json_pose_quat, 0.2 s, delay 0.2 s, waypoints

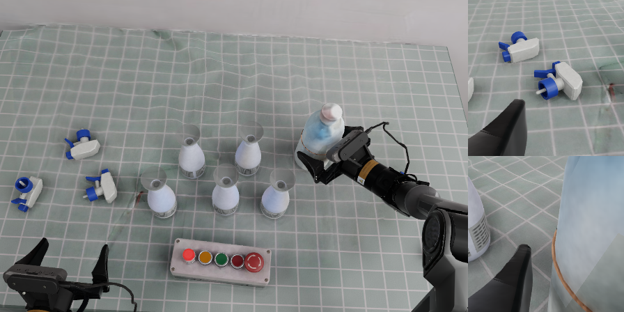R 424 -195 82, 69 65 -33, 68 -73 -1, 99. L 165 265 136, 94 -6 -33, -7 -100 -2, 100. Camera -2 3 861, 44 -2 -90, 2 -100 3
{"right": {"position": [0.424, -0.195, 0.082], "rotation": [0.217, -0.761, -0.296, -0.535], "gripper": 0.099}, "left": {"position": [0.165, 0.265, 0.136], "rotation": [0.014, 0.816, -0.034, 0.577], "gripper": 0.100}}

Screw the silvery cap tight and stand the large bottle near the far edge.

{"right": {"position": [0.428, -0.195, 0.081], "rotation": [0.207, -0.765, -0.292, -0.536]}, "left": {"position": [0.165, 0.265, 0.137]}}
